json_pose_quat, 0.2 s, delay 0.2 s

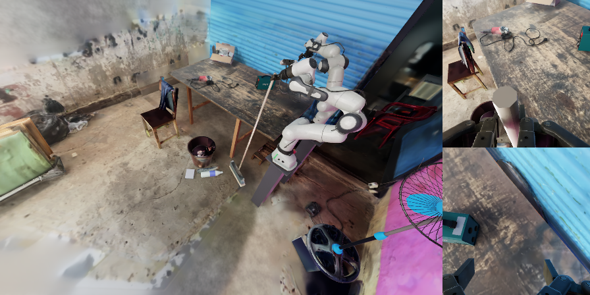R 629 -768 420, 42 -23 -88, -47 -88 1, 88. L 403 121 516, 74 -14 -65, -30 -95 -13, 23. Camera -281 1294 1109, 47 -46 -75, -64 -77 8
{"right": {"position": [0.629, -0.768, 0.420], "rotation": [0.064, 0.940, -0.232, 0.241], "gripper": 0.088}, "left": {"position": [0.403, 0.121, 0.516], "rotation": [0.004, 0.894, -0.164, 0.417], "gripper": 0.023}}

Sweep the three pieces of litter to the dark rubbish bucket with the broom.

{"left": {"position": [0.404, 0.125, 0.528], "rotation": [0.000, 0.891, -0.163, 0.423], "gripper": 0.000}}
